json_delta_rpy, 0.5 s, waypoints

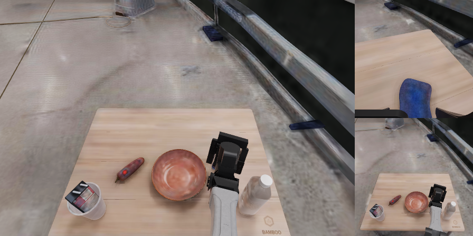R 619 -189 62, 82 -32 -47, -37 -93 -1, 74. Camera 235 0 741, 66 -1 -75, -2 -100 -1

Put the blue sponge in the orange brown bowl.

{"arm": {"position": {"x": 20.9, "y": -11.9, "z": -49.3}, "rotation": {"roll": -0.4, "pitch": 1.4, "yaw": -0.6}}}
